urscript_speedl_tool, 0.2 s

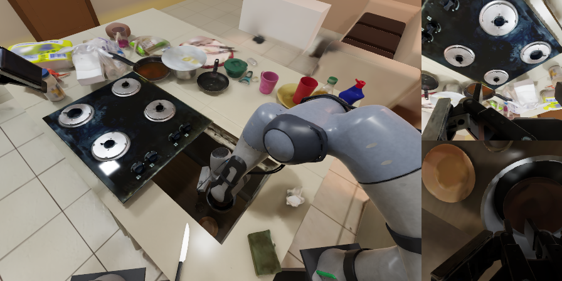R 100 954 311, 8 97 -21, 16 20 97, 22. L -336 229 264, -8 86 51, -99 -2 -11, 88. Camera 1077, 4 81 58, 100 -5 0

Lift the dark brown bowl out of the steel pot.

speedl(in_tool([0.000, -0.001, 0.001, 0.01, 0.01, -0.02]), a=5) # right
rq_move(191) # right
speedl(in_tool([0.000, 0.000, 0.000, 0.00, 0.00, 0.00]), a=5) # left
rq_move(1) # left
